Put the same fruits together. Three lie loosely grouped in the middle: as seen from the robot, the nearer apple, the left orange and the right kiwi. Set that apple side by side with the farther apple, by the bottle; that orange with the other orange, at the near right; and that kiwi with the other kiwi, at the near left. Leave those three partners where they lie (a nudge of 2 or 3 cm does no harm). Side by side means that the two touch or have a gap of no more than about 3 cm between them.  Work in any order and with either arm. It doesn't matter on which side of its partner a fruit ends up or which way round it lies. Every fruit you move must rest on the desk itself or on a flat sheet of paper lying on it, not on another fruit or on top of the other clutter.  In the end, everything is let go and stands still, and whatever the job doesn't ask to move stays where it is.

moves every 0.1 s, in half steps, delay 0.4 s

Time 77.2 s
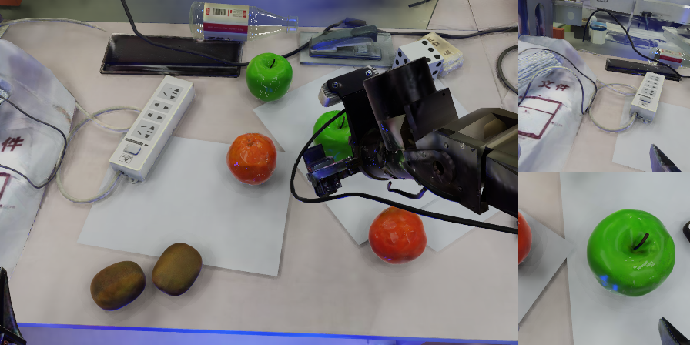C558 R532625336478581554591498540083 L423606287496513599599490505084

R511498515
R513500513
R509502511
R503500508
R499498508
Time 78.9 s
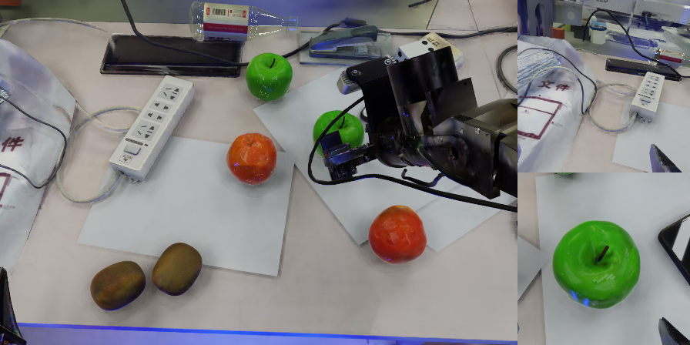C558 R536625341478580556592498539083 L423606287496513599599490505084

R489538533
R492524523
R494520520
R497510510
R500504504
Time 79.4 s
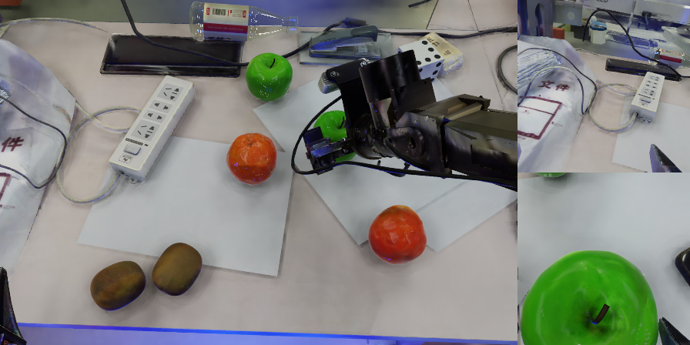C558 R533636350478580556592498539083 L423606287496513599599490505084

R502498500500502500474
R502498500500502500474
R502500500500502500482
R502500500500502500483
R502500500500502500483
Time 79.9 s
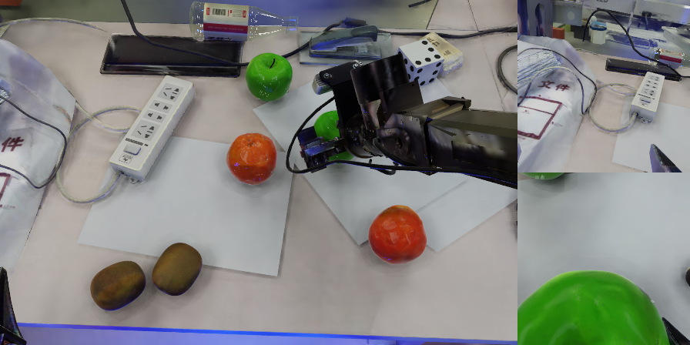C558 R531639353478580556592498539080 L423606287496513599599490505084

R502500500500502500483
R500476502
R500452502
R495424514500494500490
R490410523500488500490
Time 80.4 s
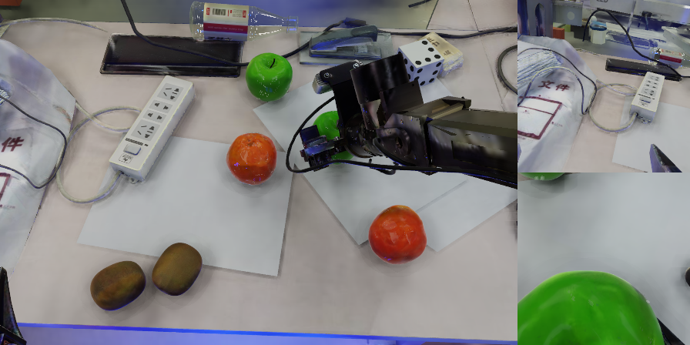C558 R531639353478580556592499538075 L423606287496513599599490505084

R488418523498488498490
R488432521496488498490
R493468509494492497490
R496500496494494497490
R499510490494498497490
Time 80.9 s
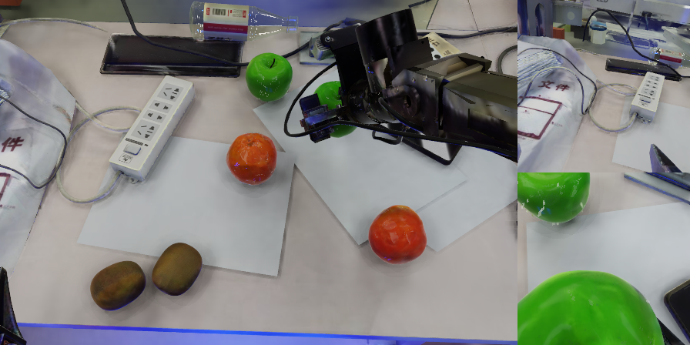C558 R530625358476579557592498540075 L423606287496513599599490505084

R499506494
R500504496
R500504498
hold
hold
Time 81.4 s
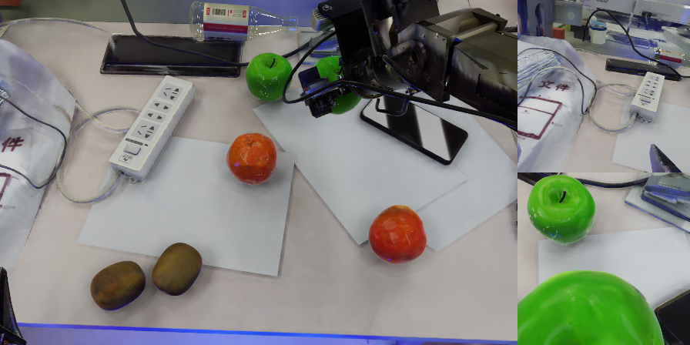C558 R529618361475579555590498543075 L423606287496513599599490505084

hold
hold
R485520515
R469540531
R462556537
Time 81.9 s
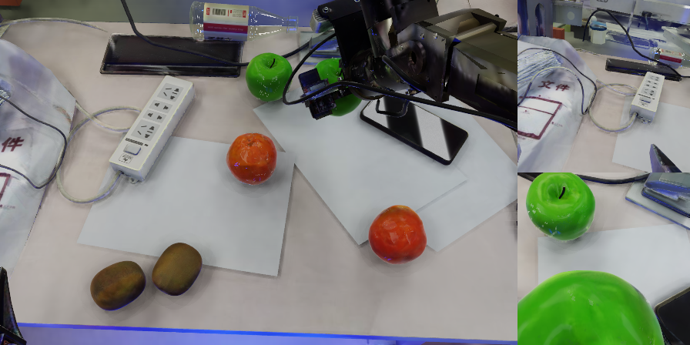C558 R529618360476580555590498543075 L423606287496513599599490505084

R469554535
R477542532
R481532528
R486524519
R491520511
R495518508
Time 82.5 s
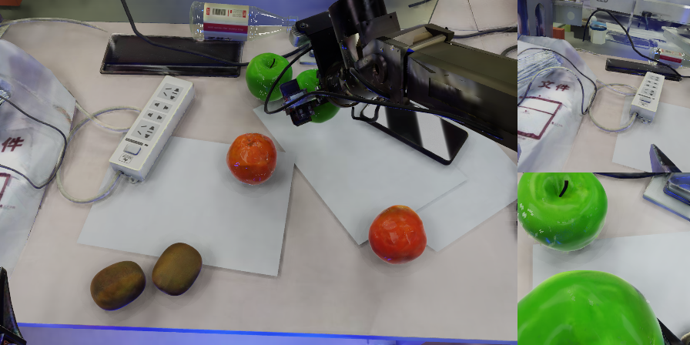C558 R523630366475581553589498545075 L423606287496513599599490505084

R498518504
R498518502
R498516504
R498516504
R498516502
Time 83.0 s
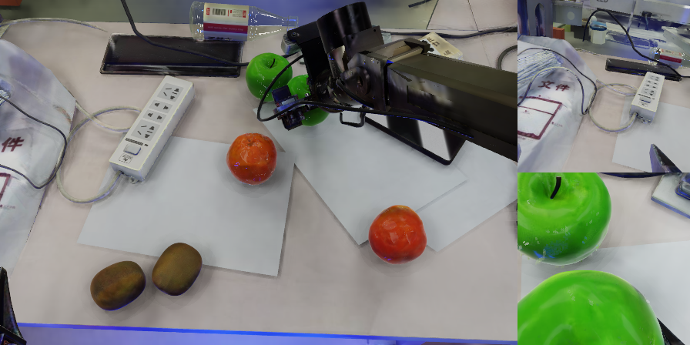C558 R521636369475580554590498544074 L423606287496513599599490505084

R500508500502502500514
R500502500502500502510
R500502500500502500508
hold
hold
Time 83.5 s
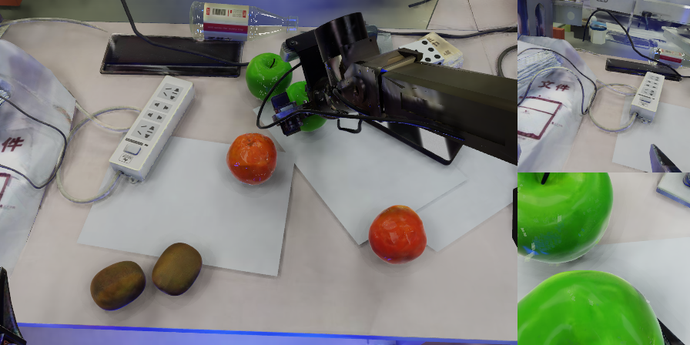C558 R521639369475580554590498544075 L423606287496513599599490505084

hold
hold
R503480492
R508458483
R513430471
R513412463
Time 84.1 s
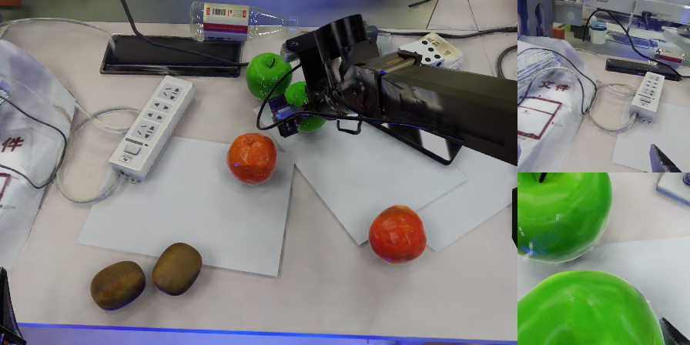C558 R521640369475580554590498544083 L423606287496513599599490505084

R499420444492502497500
R484432428485502493500
R467464423481504492500
R460486428481504492500
R465500441485506493500
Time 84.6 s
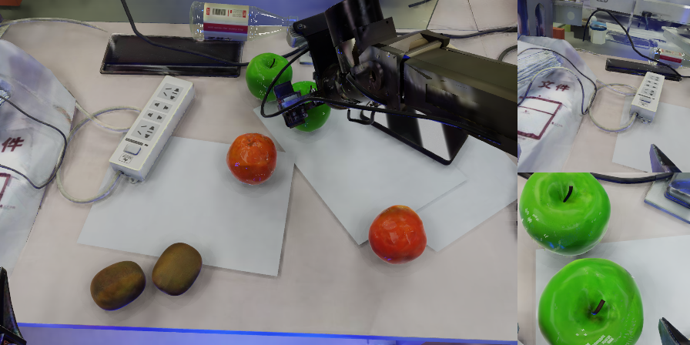C558 R523627364475580555590498543083 L423606287496513599599490505084

R465504445485506493500
R465506449487506493500
R466508453489504493500
R481510466490504495500
R486508475494504495500
